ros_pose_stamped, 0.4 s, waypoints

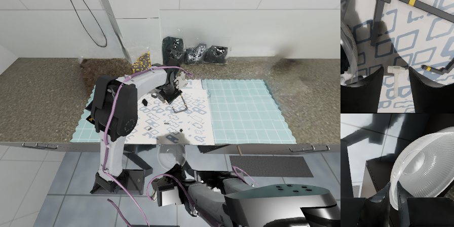R 56 -31 -68, 37 31 -88, 83 32 46, 9. L 429 20 25, 22 -19 -96, -78 -63 -5, 46. Camera 67 -2 561, 45 1 -89, 1 -100 -1
right_pose: {position: {x: 0.0559, y: -0.0313, z: -0.0682}, orientation: {x: 0.532, y: 0.809, z: 0.238, w: 0.072}}
right_gripper: {position: 0.0089}
left_pose: {position: {x: 0.4290, y: 0.0195, z: 0.0254}, orientation: {x: 0.891, y: -0.429, z: 0.140, w: 0.038}}
left_gripper: {position: 0.0455}

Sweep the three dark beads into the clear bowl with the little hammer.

right_pose: {position: {x: 0.0557, y: -0.0312, z: -0.0683}, orientation: {x: 0.532, y: 0.809, z: 0.238, w: 0.071}}
right_gripper: {position: 0.0004}
left_pose: {position: {x: 0.4262, y: 0.0213, z: 0.0238}, orientation: {x: 0.891, y: -0.432, z: 0.132, w: 0.037}}
left_gripper: {position: 0.0454}
